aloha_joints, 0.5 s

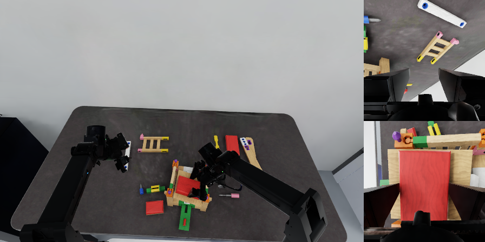R joints 39 101 80 -50 -28 143, 254 7 125, -11 54 -84, 98 -10 -19, 74. L joints 7 83 72 -49 23 59, 364 281 179, 49 -33 -81, 79 57 24, 46. Camera -55 41 886, 66 1 -75, 4 -100 2
[0.121, 1.449, 1.251, -0.851, 0.401, 1.028, 0.53, 0.684, 1.766, 1.398, -0.879, -0.483, 2.497, 0.84]

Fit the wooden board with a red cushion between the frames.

[0.121, 1.449, 1.251, -0.851, 0.401, 1.028, 0.54, 0.756, 1.954, 1.648, -1.139, -0.311, 2.480, 0.38]
